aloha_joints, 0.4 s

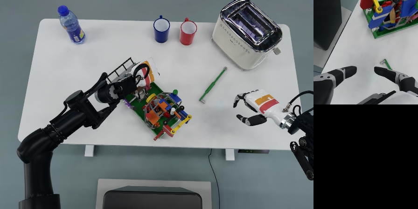R joints 95 -71 -30 88 -61 3 26, 412 -273 225, -3 55 -84, 90 38 22, 26, tips -8 108 204, -9 157 208, -16 119 145, -37 123 145, -55 128 144. L joints -81 14 -8 -59 129 -20 -12, 544 51 166, 25 23 -94, 59 -81 -4, 9, tips -17 129 182, -10 167 181, 1 134 131, 21 141 129, 39 150 128. Camera 182 -12 1023, 29 1 -96, 4 -100 0
[-1.406, 0.241, -0.145, -1.038, 2.249, -0.344, -0.205, 0.09, -0.017, 0.129, 0.182, -0.010, 0.167, 0.181, 0.001, 0.134, 0.131, 0.021, 0.141, 0.129, 0.039, 0.150, 0.128, 1.651, -1.247, -0.523, 1.542, -1.067, 0.051, 0.450, 0.25, -0.008, 0.108, 0.204, -0.009, 0.157, 0.208, -0.016, 0.119, 0.145, -0.037, 0.123, 0.145, -0.055, 0.128, 0.144]

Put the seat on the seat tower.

[-1.408, 0.226, -0.136, -1.018, 2.255, -0.339, -0.206, 0.00, -0.017, 0.129, 0.182, -0.010, 0.166, 0.181, 0.001, 0.134, 0.131, 0.021, 0.141, 0.129, 0.039, 0.150, 0.128, 1.651, -1.247, -0.523, 1.542, -1.067, 0.051, 0.450, 0.29, -0.008, 0.108, 0.204, -0.009, 0.157, 0.207, -0.016, 0.119, 0.145, -0.037, 0.123, 0.145, -0.055, 0.128, 0.144]
